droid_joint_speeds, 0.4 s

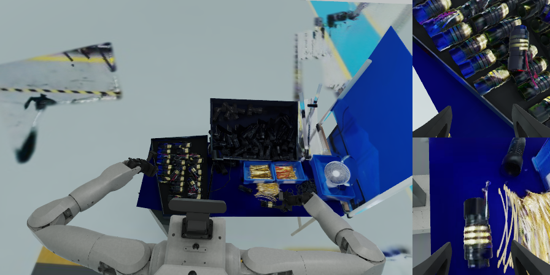R joints -47 -83 88 89 -35 22 47, 417 -447 77, 14 70 -70, 99 -12 8, 59. L joints 66 76 -88 -110 86 44 -6, 547 310 192, 37 -29 -88, -51 -86 7, 58. Camera -89 -34 1488, 56 2 -83, 4 -100 1

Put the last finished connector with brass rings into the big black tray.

[0.00, 0.01, 0.00, -0.01, 0.00, 0.00, 0.01, 0.33, 0.00, 0.00, 0.00, 0.00, 0.00, 0.00, 0.00, 0.34]
